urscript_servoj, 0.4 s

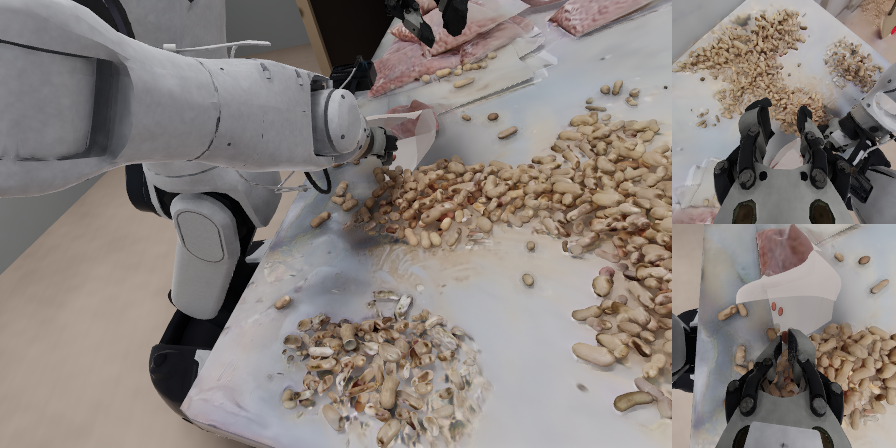R joints 8 -52 -43 -111 -22 -5 6, 304 9 73, 5 73 -68, 100 -6 0, 8. L joints 10 -46 -11 -117 14 17 -44, 435 -4 256, 45 -60 -66, -80 -60 0, 33. Camera 507 -574 476, -39 65 -65, 92 24 -31
servoj([0.1471, -0.9125, -0.7438, -1.9372, -0.3817, -0.0789, 0.1107]) # right
rq_move(239) # right
servoj([0.1729, -0.8002, -0.1848, -2.0407, 0.2414, 0.3021, -0.7637]) # left
rq_move(184) # left

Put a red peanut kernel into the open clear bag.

servoj([0.1383, -0.9178, -0.7356, -1.9204, -0.3791, -0.0903, 0.0937]) # right
rq_move(255) # right
rq_move(183) # left
